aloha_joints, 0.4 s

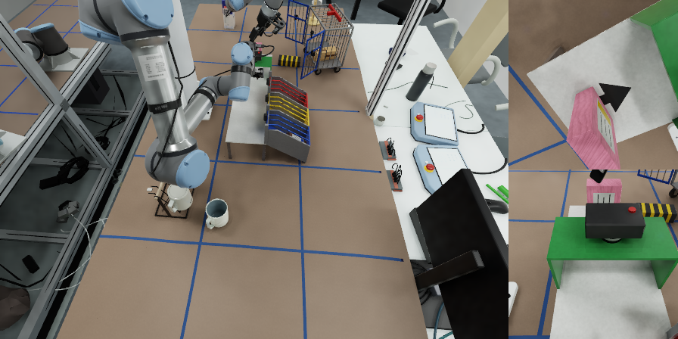R joints 31 -72 116 -51 120 -3, 337 -79 247, 1 64 -77, 100 -1 1, 81. L joints -41 -135 -114 -32 -128 -15, 349 215 267, -37 21 -90, -48 -88 -1, 87. Camera 436 -1135 1007, -4 57 -82, 100 7 0
[-0.723, -2.348, -1.991, -0.558, -2.228, -0.269, 1.00, 0.547, -1.252, 2.028, -0.890, 2.092, -0.054, 0.93]

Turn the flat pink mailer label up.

[-0.501, -2.452, -2.049, -0.502, -1.738, 0.440, 1.00, 0.547, -1.252, 2.028, -0.890, 2.092, -0.054, 0.92]
